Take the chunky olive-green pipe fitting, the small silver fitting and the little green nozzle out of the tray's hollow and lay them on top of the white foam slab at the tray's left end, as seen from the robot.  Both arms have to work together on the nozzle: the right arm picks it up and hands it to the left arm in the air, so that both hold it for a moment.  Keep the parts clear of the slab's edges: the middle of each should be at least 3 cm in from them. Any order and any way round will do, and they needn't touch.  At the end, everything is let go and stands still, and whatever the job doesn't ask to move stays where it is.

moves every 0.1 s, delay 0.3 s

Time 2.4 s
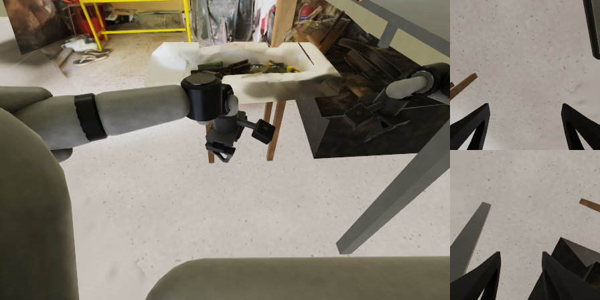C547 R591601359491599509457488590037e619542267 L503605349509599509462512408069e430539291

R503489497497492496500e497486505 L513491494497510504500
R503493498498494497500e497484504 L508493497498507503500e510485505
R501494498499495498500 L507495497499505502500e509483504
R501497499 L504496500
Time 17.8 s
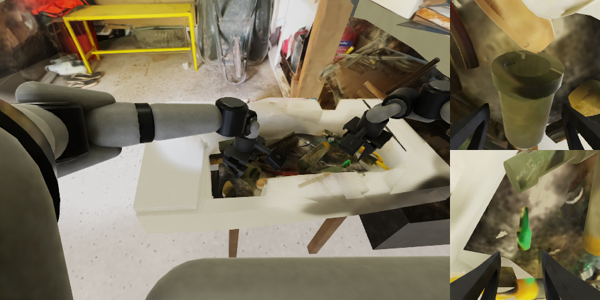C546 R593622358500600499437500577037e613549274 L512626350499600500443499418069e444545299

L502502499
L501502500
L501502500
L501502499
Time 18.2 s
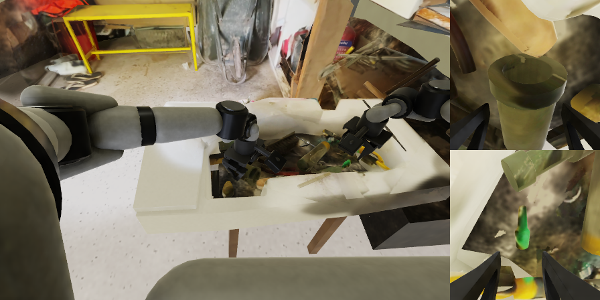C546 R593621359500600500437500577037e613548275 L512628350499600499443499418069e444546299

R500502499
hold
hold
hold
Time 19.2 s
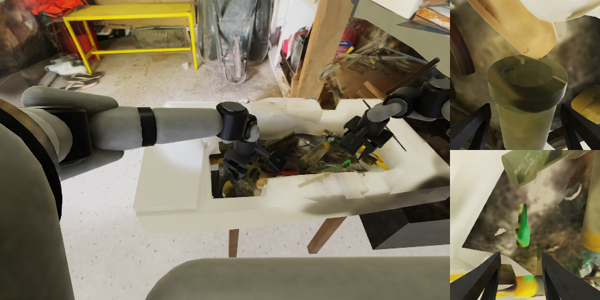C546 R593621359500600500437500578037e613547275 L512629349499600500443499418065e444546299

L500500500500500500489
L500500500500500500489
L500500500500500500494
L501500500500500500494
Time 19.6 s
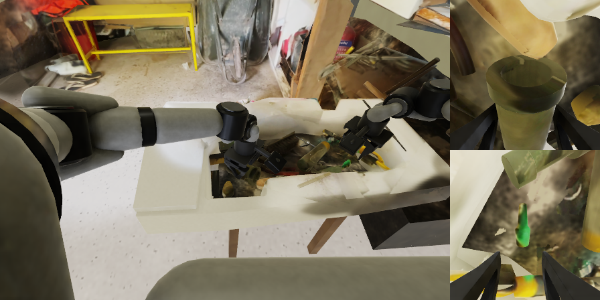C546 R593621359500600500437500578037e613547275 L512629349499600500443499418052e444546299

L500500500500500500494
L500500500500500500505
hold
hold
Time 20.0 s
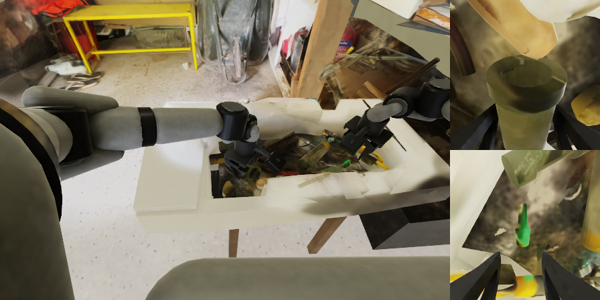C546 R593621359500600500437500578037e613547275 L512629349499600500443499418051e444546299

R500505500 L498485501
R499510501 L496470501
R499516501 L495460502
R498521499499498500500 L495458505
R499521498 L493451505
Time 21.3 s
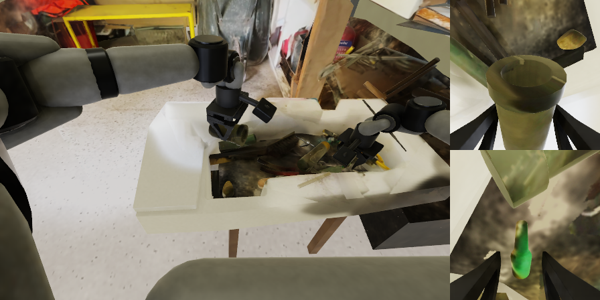C546 R593633359500600500436500577037e611554277 L499597359500600501461501408051e437529295

L460495530501477499500
L467499526500480499500
L470506521499481499500
L480515514499489499500
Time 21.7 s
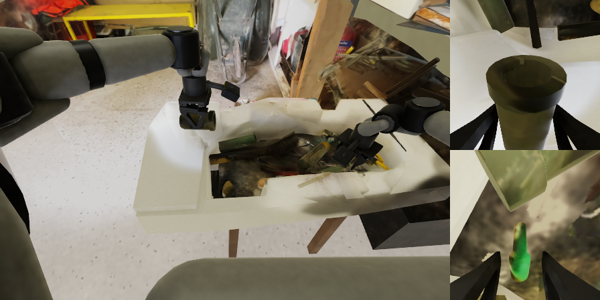C546 R593633359500600500436500577037e610554277 L479597371499600499497499400051e437528295

L487519510500497500500
L495521505
L500519503
L502511502
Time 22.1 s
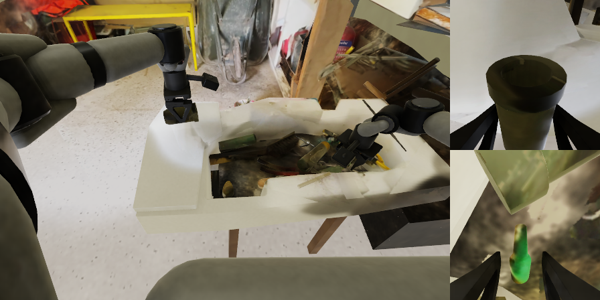C546 R593633359500600500436500576037e610554277 L467601379499600499517499402051e439531297

L501506502
L500501502
hold
hold
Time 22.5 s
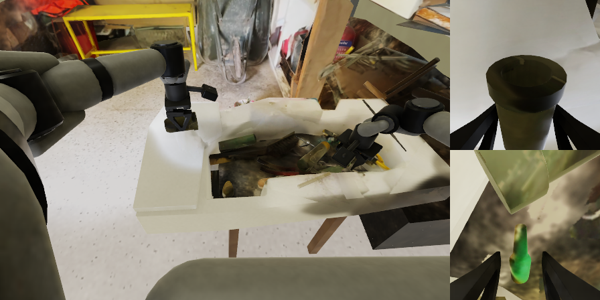C546 R593633359500600500436500576037e610554277 L467608379499600499517499401051e440535298

hold
R501499500501501500495 L500500501500499499525
R501499500501501500495 L500500501500499499525
R501499500500500500492 L500499501500500500516
R502500499500500500492
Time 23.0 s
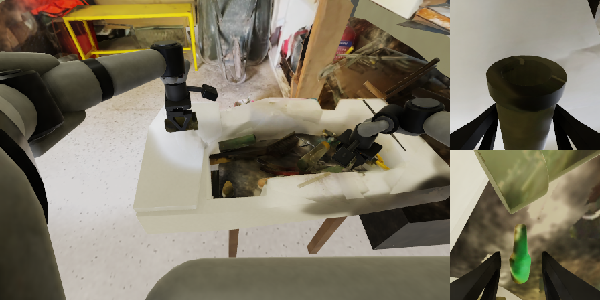C546 R593633359500600500436500577036e610554277 L467608379499600499517499401056e440535298

R502499500500500500492
R502499500500500500492
R502499499500500500492
R501499499500500500492
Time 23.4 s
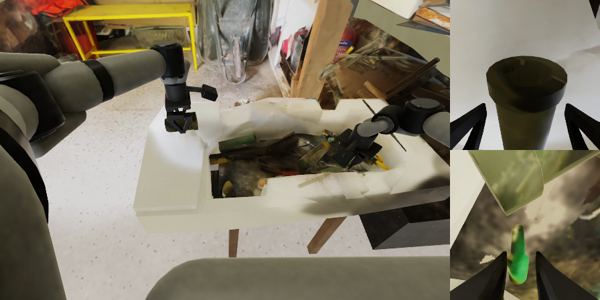C546 R592633359500600501436499577024e610554277 L467609379500600499517499402075e440536298

R501499500500500500492
R500500500500500500495
R499499500500500500495
R499500500500500500506
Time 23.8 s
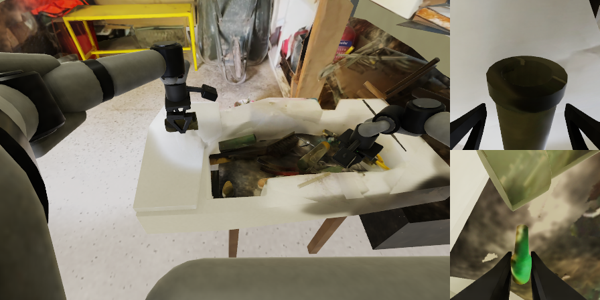C546 R593633359500600501436500577016e611554276 L467609380500600499517499402075e440536298

R500493500 L500493500
R499487500 L500486500
R500470500 L499470500
R502457501 L500458499
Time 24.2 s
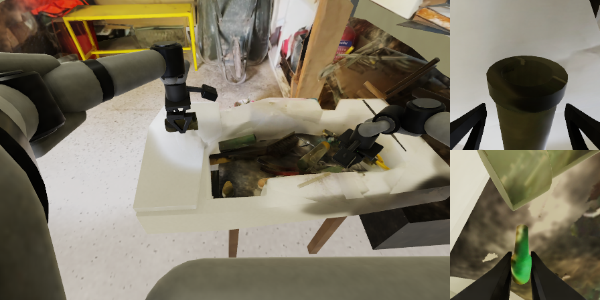C546 R593633359500600501436499577016e611554276 L467608380500600499517499401075e440535298

R495447503500501500500 L504449496500498498500
R488445502499503501500 L509446493500498495500
R476458501495508509500 L515463491500496486500
R470472500492512516500 L516480490499493478500e483495488
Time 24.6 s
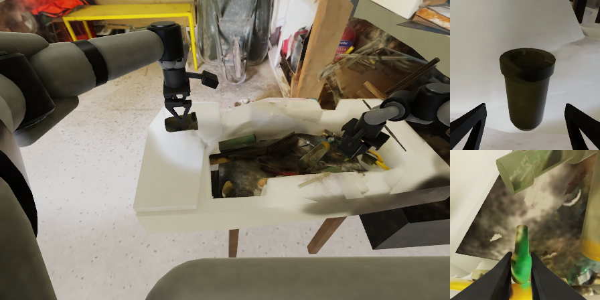C546 R592621359499600500436499577016e613548275 L468596380500600499517499401075e439530297

R467486499490514518500 L513498487498492476500e479506487
R463488500490514519500e494496508 L513504487498492476500
R462487502490514519500e494494508 L518502487499493475500
R462486503491515518500 L518503487498493476500
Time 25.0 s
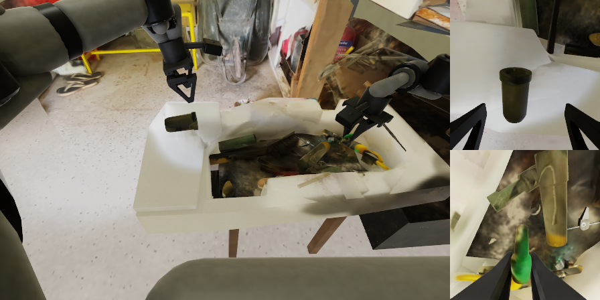C546 R581606359482598494446496584016e613542276 L476581377524597500521495402075e435524294

R460487503492515519500 L516505487498492476500
R460490501491514519500 L516504487498492475500
R460492500490514519500 L517504486498493476500
R460492500490514520500 L517505487498493476500
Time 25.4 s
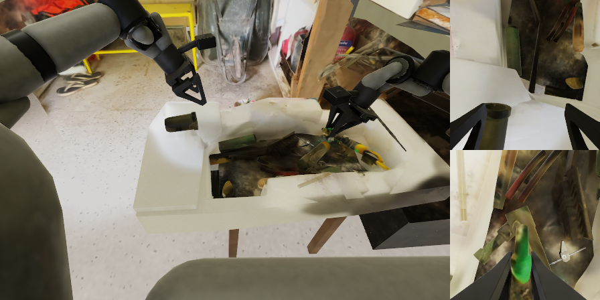C546 R566600360454588487467496594016e611542278 L485580372557582503526485405075e426532289

R460490500490514520500 L518504487498493476500
R461490501490514519500 L517505487498493476500
R461489502491514519500 L516505488498494478500
R461489502491514519500 L514505489497495480500
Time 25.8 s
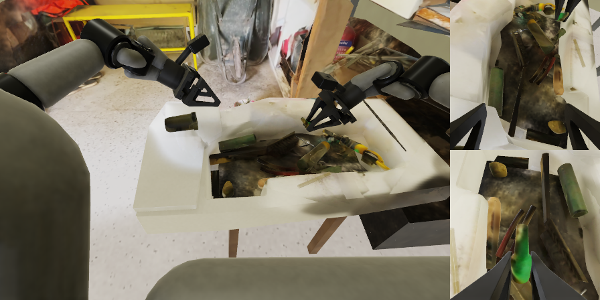C546 R550595360429569488487503599016e611545279 L494578368582556509528474407075e420543283

R462490501490514519500 L512502490498495483500
R463490501490514519500 L511502492499495485500
R466490501491513517500 L509502493499497488500e500522490
R469491501492512516500 L507503494498497490500e501520492
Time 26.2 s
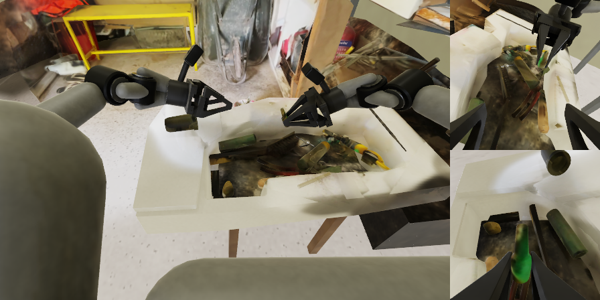C546 R534590361411545497505516599016e610550279 L502578364595528515525464410075e417553277

R474492501493510514500 L507501495499498492500
R477494501494509512500 L506500495499499494500
R481495501495507509500 L502499498
R483494500496506508500 L502499499
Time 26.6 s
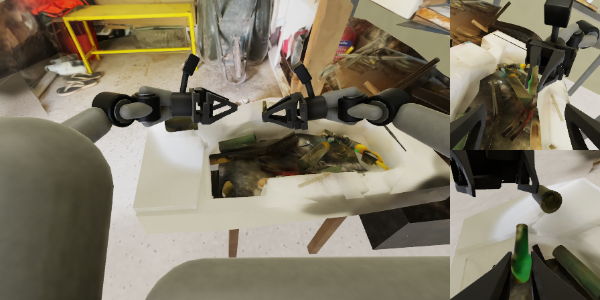C546 R521586361403523510517530594016e609557278 L504578362597513520523460411075e417560274

R488496500498504506500
R490498499498502505500
R495500500498502503500
R497499500
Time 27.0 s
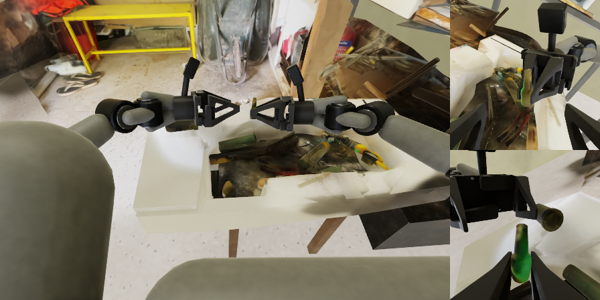C546 R514584362402512519522539590016e607562277 L505579362597510520522459412075e417561273

hold
hold
hold
L506500502500500500495
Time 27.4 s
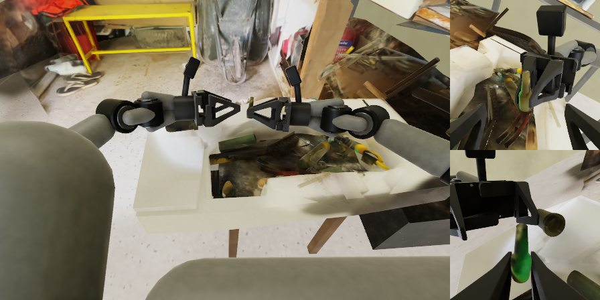C546 R513583362403509520522541589016e607564277 L506578361597509520522459412075e417562273

L512499504500500500495
L519497506500500501492
L522498507500500501492
L520498506500501501492
L516499506500501501492
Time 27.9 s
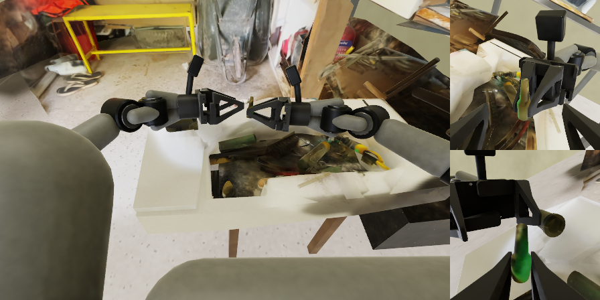C546 R513583362403509521522541589016e607564277 L509577363597508521522459412069e419563274

L510500505500500501492
L507501503500500501492
L503503501500500501492
L501503501500500501492
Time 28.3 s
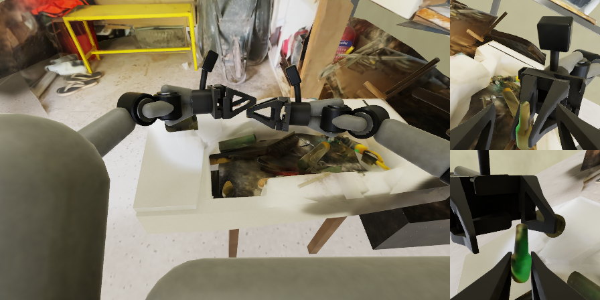C546 R513583362403509521522541589016e607564277 L516576365598508521522459411056e423565279

L500503500500500501492
L500504500499500501492
L500504500499500501492
L500503500500500501492
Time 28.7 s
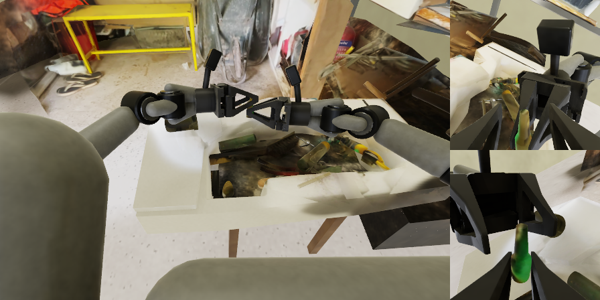C546 R513583362403509521522541589016e607564277 L517575365598508521522459411043e424566279

L500502500500500501495
hold
hold
hold
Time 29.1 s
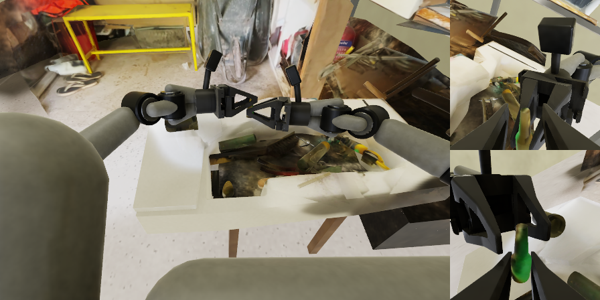C546 R513583362403509521522541589016e607564277 L518576365597508521522459412031e424566279

L499501500500500500495
L499501500500500500495
L500501500500500500492
L500500500500500500492
L500500500500500500492
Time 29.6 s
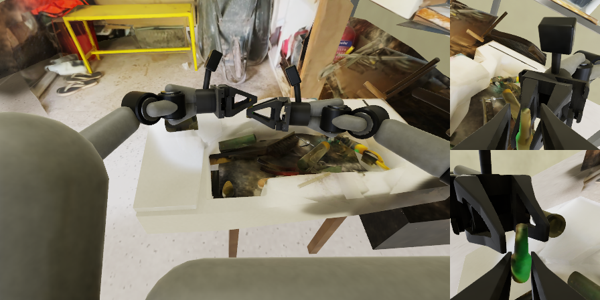C546 R513583362403509521522541588016e607564277 L518576365597509521522459412027e424566280

L500500500500500500492
L500500500500500500493
L500500500500500500494
L500500500500500500495
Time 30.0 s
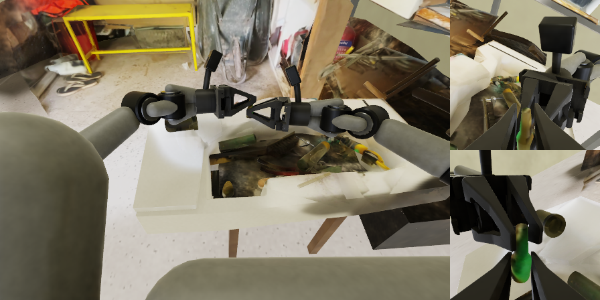C546 R513583362403509521522541588016e607564277 L518576365597509521522459412015e424566280

L500500500500500500495
L500500500500500500495
L500500500500500500495
L500500500500500500506
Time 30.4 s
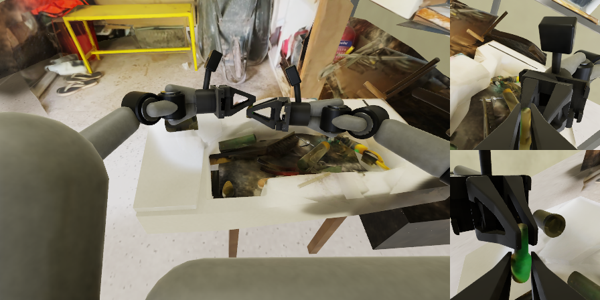C546 R513583362403509521522541588016e607564277 L518576365597509521522459412009e424566280

hold
hold
hold
R500500500500499500516
R500500500501499500516
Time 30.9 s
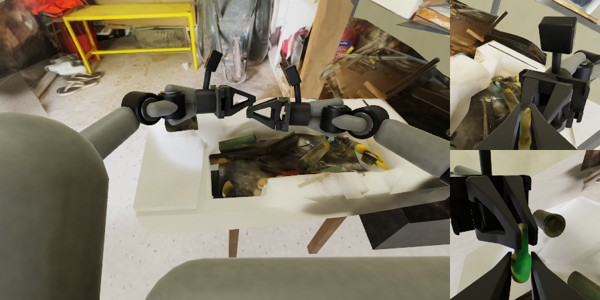C546 R513583362403509521522541588016e607564277 L518576365597509521522459412009e424566280

R500501500500500499510
hold
hold
hold
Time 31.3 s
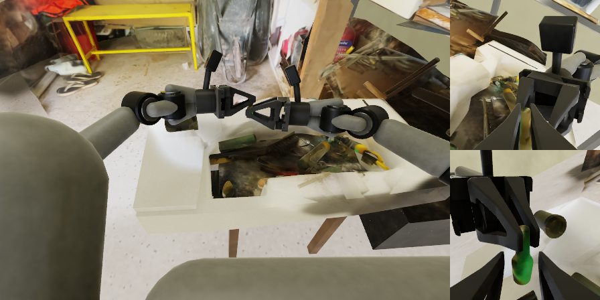C546 R512583362402508520522541589031e607564277 L518576365597509521522459412009e424565279

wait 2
R506499499 L494499499
R512499498 L488498498
R525502501500500498500 L476502495500501502500
R533503505500500497500 L468504492500502504500
R536508513498503488500 L468509493500503513500
R533512516496504479500 L474511493501506521500
